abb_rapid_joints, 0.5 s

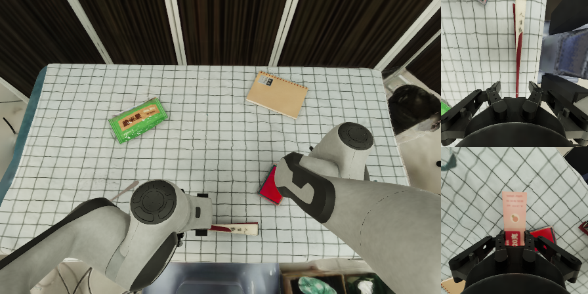R joints 22 16 -25 -139 12 153 79, 487 -296 62, -1 -3 -100, -68 74 -1, 38. L joints -22 -11 -5 -160 0 149 17, 341 82 125, 1 1 -100, -100 -2 -1, 68. Camera 278 -23 834, 37 1 -93, 4 -100 1
T_ROB_R: MoveAbsJ [21.9,16.5,-25.3,-138.8,12.0,152.8,79.3], vmax, fine, tool0;
T_ROB_R: g_MoveTo 37.9;
T_ROB_L: MoveAbsJ [-22.2,-10.8,-4.6,-159.8,0.4,149.3,16.6], vmax, fine, tool0;
T_ROB_L: g_MoveTo 67.8;

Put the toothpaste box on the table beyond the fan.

T_ROB_R: MoveAbsJ [23.7,16.3,-19.6,-136.0,11.2,150.9,72.2], vmax, fine, tool0;
T_ROB_R: g_MoveTo 0.0;
T_ROB_L: MoveAbsJ [-17.0,-22.9,1.6,-163.2,1.3,140.2,27.5], vmax, fine, tool0;
T_ROB_L: g_MoveTo 68.3;
